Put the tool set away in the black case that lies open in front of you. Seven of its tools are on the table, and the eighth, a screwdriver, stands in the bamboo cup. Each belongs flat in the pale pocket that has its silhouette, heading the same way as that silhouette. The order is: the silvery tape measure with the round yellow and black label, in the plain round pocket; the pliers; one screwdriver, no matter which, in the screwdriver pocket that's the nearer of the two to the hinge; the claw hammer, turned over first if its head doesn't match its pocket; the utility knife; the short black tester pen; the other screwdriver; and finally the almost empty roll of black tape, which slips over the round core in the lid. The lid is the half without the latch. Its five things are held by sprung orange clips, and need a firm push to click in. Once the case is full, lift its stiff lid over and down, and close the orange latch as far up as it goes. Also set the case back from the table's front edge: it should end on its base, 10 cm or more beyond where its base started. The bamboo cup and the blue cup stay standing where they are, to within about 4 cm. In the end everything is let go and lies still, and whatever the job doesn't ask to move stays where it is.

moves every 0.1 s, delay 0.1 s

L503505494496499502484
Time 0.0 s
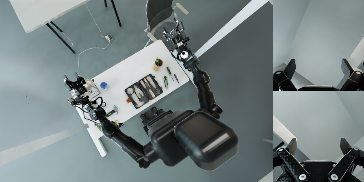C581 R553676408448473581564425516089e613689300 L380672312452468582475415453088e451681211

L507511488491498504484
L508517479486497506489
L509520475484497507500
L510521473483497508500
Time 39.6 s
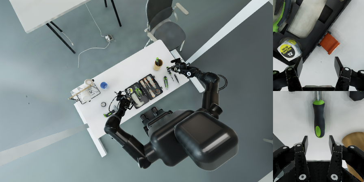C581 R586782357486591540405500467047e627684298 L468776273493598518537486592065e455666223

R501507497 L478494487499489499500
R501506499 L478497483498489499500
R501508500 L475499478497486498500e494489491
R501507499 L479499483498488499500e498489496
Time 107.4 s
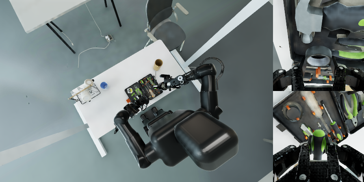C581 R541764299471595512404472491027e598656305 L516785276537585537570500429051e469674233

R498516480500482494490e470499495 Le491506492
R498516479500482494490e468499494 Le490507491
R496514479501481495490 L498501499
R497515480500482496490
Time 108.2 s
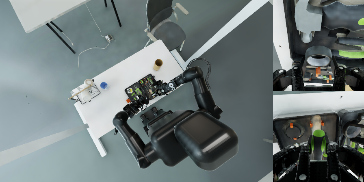C581 R540776285480598501414482452027e582660302 L516785277538585537569500428051e467676232

R499511495500496499490 L498501499
R499509496500496499490
R501509498
R500508499
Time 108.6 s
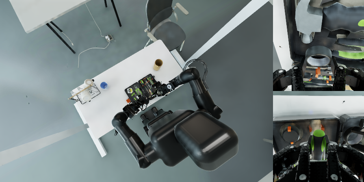C581 R540779284481598500417484447027e578662301 L516785277537585537570500429051e465677230

R501508499
R500508500 Le494506493
R500507500 Le494506493
R500504500 L499501499
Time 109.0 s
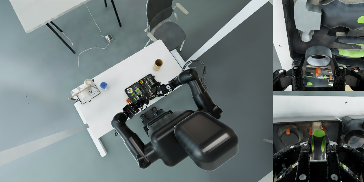C581 R540782284481598500417484447027e578664301 L516785277537585537570500429051e464678229

hold
hold
hold
hold
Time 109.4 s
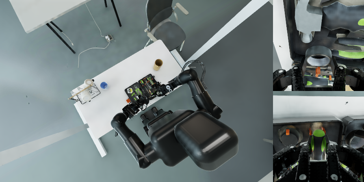C581 R540783284481598500417484447027e578665300 L516785277537585537570500429051e464678229

hold
hold
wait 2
R500501499500497500490
R499503499500494500490
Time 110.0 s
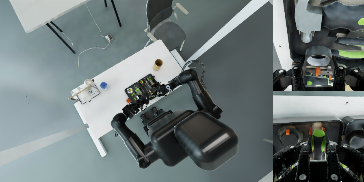C581 R540783284481598499418484446027e577665300 L516785277537585537570500429051e464678228

R499502499500496500490
R500501500
R500501500500500500514
R500500500500501500510e506504502
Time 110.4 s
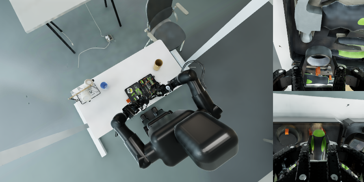C581 R540784284481598499420484443029e577665300 L516785277537585537570500429051e464678228

R500500500500500500507e506503503
hold
R501497500
R500494500
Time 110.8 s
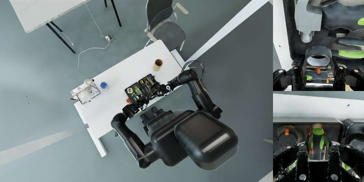C581 R540783283481598498420484443036e578665301 L516785277537585537570500429051e464678228

R501492501
R500492501
R500494502
R499494502500501500463
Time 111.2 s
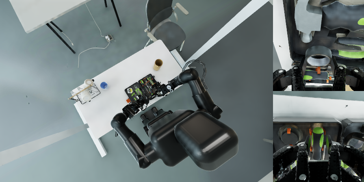C581 R540781283481598499420484443036e579663301 L516785277537585537570500429051e464678228

R500494503500501500463
R498496505500501501476
R497498506500502500495
R497499505
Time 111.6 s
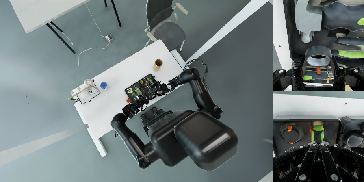C581 R540779285481598498418484445000e579662301 L516785277537585537570500429051e464678228

R496499506501501500500
R495499506500502501500
R496499505
R498502504
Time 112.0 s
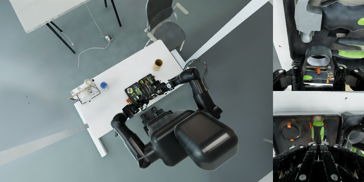C581 R539779287481598499417483446000e579663301 L516785277537585537570500429051e464678228

R498504504
R499506502
R500508500
R500506500
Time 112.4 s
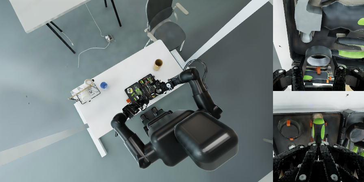C581 R538781288480598499417483447000e579664301 L516785277537585537570500429051e464678228

R500505500
R500506500
R500505500
R500504500
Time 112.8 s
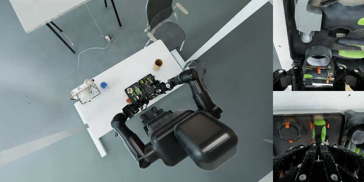C581 R538783288481598499417483447000e579666301 L516785277537585537570500429051e464678228

R500504500
R500504500
R500503500
R500503501
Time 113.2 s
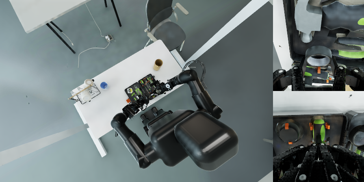C581 R538784287481598499417483447000e579667301 L516785277537585537570500429051e464678228

R500503501
R500503500
R500503499
R501502499
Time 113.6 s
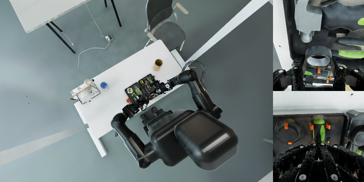C581 R538785288480598499417483447000e578667301 L516785277537585537570500429051e464678228

R502501499
R502501499
R502501498
R502501498
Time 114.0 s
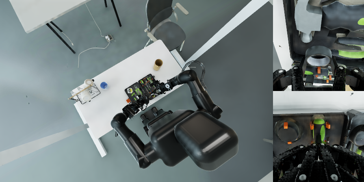C581 R538785288480598499417483447000e578668301 L516785277537585537570500429051e464678228

R502501498
R502501498
R502501498
R502501498 L500502500
R502501498 L500504500
R502501498 L501504499
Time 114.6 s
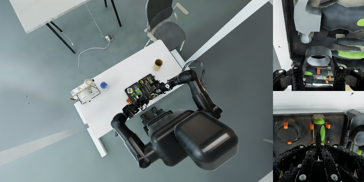C581 R538785288480598500417483447000e579668301 L515786277537585537570500429051e464679228

R502501498 L502503499
R502501498 L501503499
R502501498 L501503499
R502501498 L501503499e498507495
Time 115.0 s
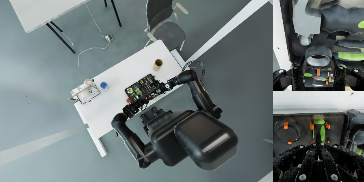C581 R538785288480598500417483447000e579668301 L515787277537585537570500429051e464680228

R502501498 L501503499e497507495
R502501498 L500503499
R502501498 L500503499
R502501498 L500502500
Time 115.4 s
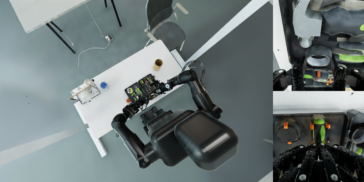C581 R538785288480598500417483447000e579668301 L515788277537585537570500429051e464682227

R502501498 L501502500
R502501498 L502502500
R502501498 L502501499
R502501498
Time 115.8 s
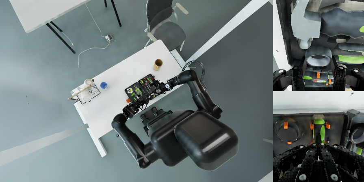C581 R538785288480598500417483447000e579668301 L515788277537585537570500429051e464682227

R502501498
R502501498
R502501498
R502501498
R502501498
R502494498500502499500 L501500499500500500514
R502487498499503499500 L501500500500500500513
R498485502499505500540 L500500500500500500510
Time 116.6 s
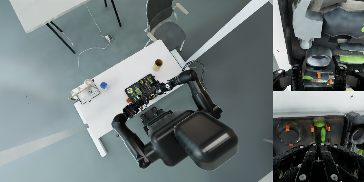C581 R539783287481598499416483449000e579667301 L516788276537585537570500429061e464682227

R498487504499508500540
R498489503498511501540 L498490500
R498490503497513501537 L496481499
R499492503496515500525 L490475501500497499500
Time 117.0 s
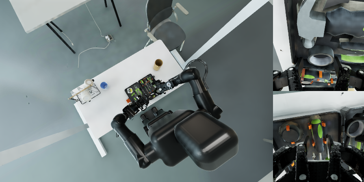C581 R539779287481598498409482463053e582664302 L516785275538585536570499428062e462680226

R499493503496516500513 L485474500498494498500e482483487
R500494503497516499500e502494501 L478480498496490497500e481487483
R500494503496516499500e501493500 L474486495495487495500
R497493503497514500500 L470492493493485494500
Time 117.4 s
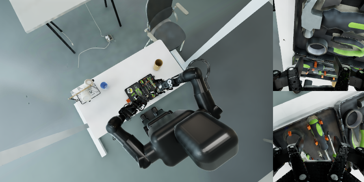C581 R539777287482598495403482487065e584663303 L509778273538586536578492438062e456674221

R498493504497515500500 L468493494492484494500
R499493502496516499500 L467495494493483494500
R500494502496516499500 L468496494493483494500
R500494502496516499500 L468498492492483494460
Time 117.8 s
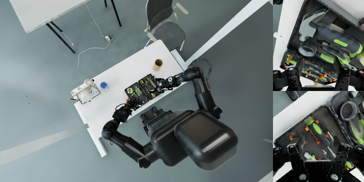C581 R538774287482598494402483510065e586662304 L497776270538586534589477459062e450672214

R500494502496516499500e502494500 L468499494493483494460
R500494502496515499500e500493500 L468500493493483494460
R499493504497515499500 L468501492492483494469
R498493503497516499500 L468502493492483494481
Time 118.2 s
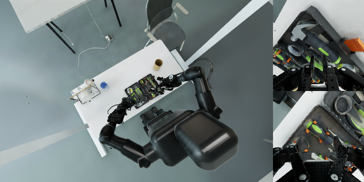C581 R539772287482598492407486534065e588661304 L485776267538587533593465485004e447671208

R499494502497515498500 L468502493492483494500
R500494501496515498500 L469502493492483494500
R500494502496516499500 L469502493493483495500
R500494503496516499500 L469502493493483495500
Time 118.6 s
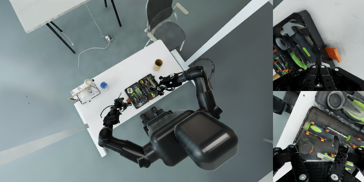C581 R539770287483598490417491555065e590661305 L473777264537587531590457512000e445672204

R500495502496514499500e502496500 L471502493493485495500
R499496502498509499500e498494499 L481501496496490497500
R498496503500506499500 L485500497497492497500
R498496501499507499500 L485500496496492497500
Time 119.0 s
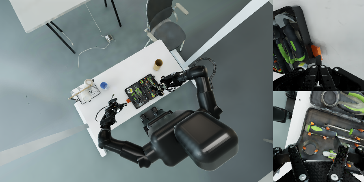C581 R539769288484598489427496568065e592660305 L464777261538587530583453530000e445673202

R499496501498507500500 L484501497496492498500
R499497502499506500500 L488500498497493498500
R500498502500503500500e497495499 L492500500499496499500
R499498501499502500500e496494499 L493500500499497499500
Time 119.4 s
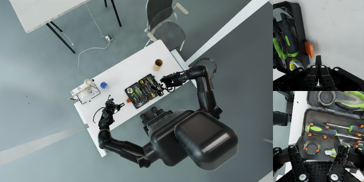C581 R539768288483598488433498574065e592660305 L459778260537588530579453539000e445673201

R498497501499503500500 L493500499499496499500
R498498501499504500500 L493500499499496499500
R499498502500504500500 L493500498498496499500
R499498502500504500500 L492500499498495499500
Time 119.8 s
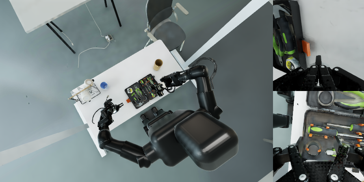C581 R539767288483598488436499577065e591658305 L457778259537588530576453545000e445674201

R499498501e497496499 L495500500499497499500
Re496496499 L498500500
R498498501
R498498500
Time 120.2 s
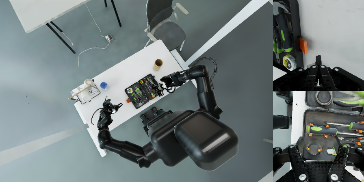C581 R539767288483598488438499579065e591658305 L456778259537588530574453547000e445674201

hold
hold
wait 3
R490505495500500500495
R481510489500500500495
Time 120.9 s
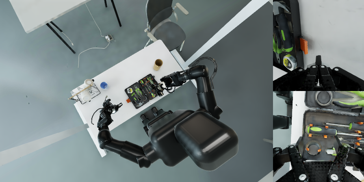C581 R537767288483598488438499579064e589659304 L456778259537588530574452547000e445674201

R474514483
R472516482
R478513485
R478513485
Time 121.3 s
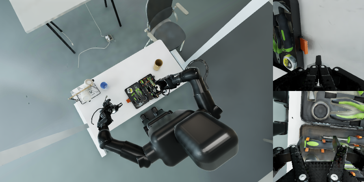C581 R527773282483598488438499578061e580665301 L456778259537588530574452547000e445674201

R474515484e472514485
R478513484e475512486
R483515488
R486517491
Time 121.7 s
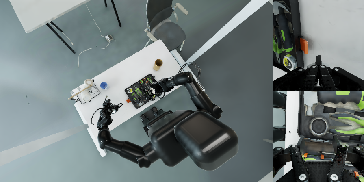C581 R518778277483598488438499579061e572670297 L456778259537588530574452547000e445674201

R489516491
R494509494
R498509497
R499511499
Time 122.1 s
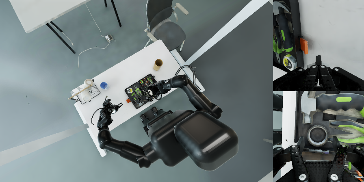C581 R515782275483598488438499578061e569674294 L456778259537588530574452547000e445674201

R499511498
R499509497
R499508498
R499508499
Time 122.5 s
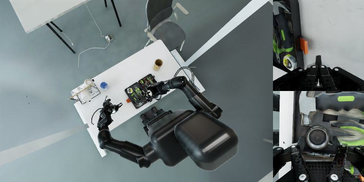C581 R515786275483598488438499578061e568677293 L456778259537588530574452547000e445674201

R500508499
R500507499e503511499
R500504499e504509500
R501502499
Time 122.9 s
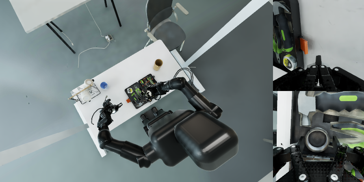C581 R514788274483598488438499578061e568680292 L456778259537588530574452547000e445674201

R501501501500500499473
R500501501500500499473
R500501500500500500482
R500501500500500500484
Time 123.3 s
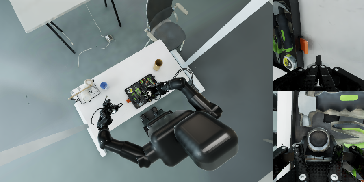C581 R514788274483598488438499578050e568680292 L456778259537588530574452547000e445674201

R500501500500500500484
R501501500500500500484
hold
hold
hold
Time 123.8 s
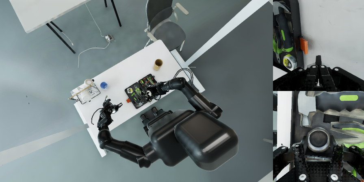C581 R514788274483598488438499578050e568679293 L456778259537588530574452547000e445674201

hold
R501491500
R501482500
R501477503501497501490
R505477505502493501490
R511484508503488500490
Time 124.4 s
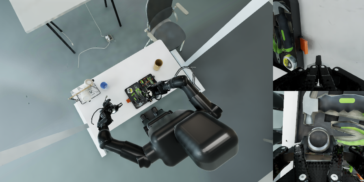C581 R516781274484598488434498575050e570674295 L456778259537588530574452547000e445674201

R516491510504484500490
R519494510505483500490
R519495510505482500490
R519496510504481500490
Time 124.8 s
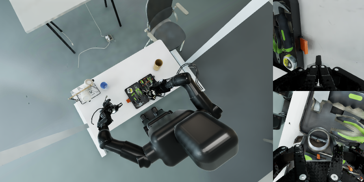C581 R523778278486599491417494555050e571667297 L456778259537588530574452547000e445674201

R519496510504481500490
R519496510504482500490
R519496509504482499490e507491504
R519497510504481499490e507492504
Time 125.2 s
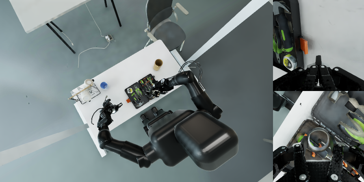C581 R532777282489599494405491529050e572662298 L456778259537588530574452547000e445674201

R519498509504482500490
R520499510504482499490
R520499509503481499490
R520500510503481499490
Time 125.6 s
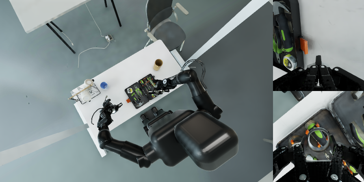C581 R540777286491600496400491500050e574659299 L456778259537588530574452547000e445674201

R521500510503482498490
R519500509503482498490
R517499508503484499490
R512499506502489499490
